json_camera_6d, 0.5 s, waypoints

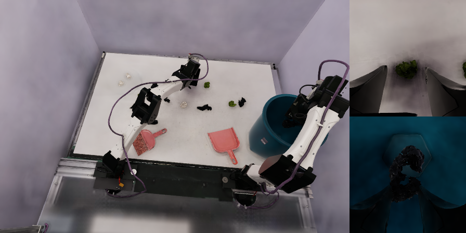R 486 13 778, 25 10 96, 80 54 -27, 37. L 87 -227 1149, 18 -38 91, 97 22 -10, 58. Camera 947, 1 -46 -89
{"right": {"position": [0.486, 0.013, 0.778], "rotation": [0.548, -0.835, -0.057, 0.797, 0.542, -0.266], "gripper": 0.037}, "left": {"position": [0.087, -0.227, 1.149], "rotation": [0.161, -0.898, -0.409, 0.970, 0.220, -0.100], "gripper": 0.058}}

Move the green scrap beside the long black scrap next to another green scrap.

{"right": {"position": [0.486, 0.013, 0.778], "rotation": [0.548, -0.835, -0.057, 0.797, 0.542, -0.266], "gripper": 0.035}, "left": {"position": [0.086, -0.223, 1.158], "rotation": [0.165, -0.901, -0.400, 0.971, 0.221, -0.097], "gripper": 0.058}}
